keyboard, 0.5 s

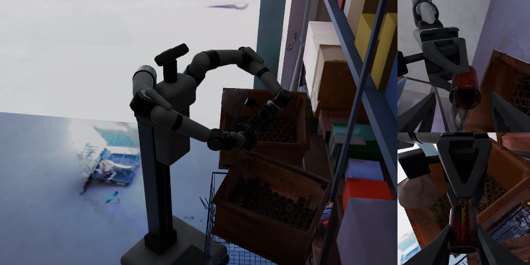R 212 922 1355, 44 24 87, 75 43 -50, 27. L 236 919 1386, -61 14 -78, -24 90 35, 56. Base. Camera 2114, 0 56 83, 100 0 0

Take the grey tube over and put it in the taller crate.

R> x11 L> a9 f2 s11 x2
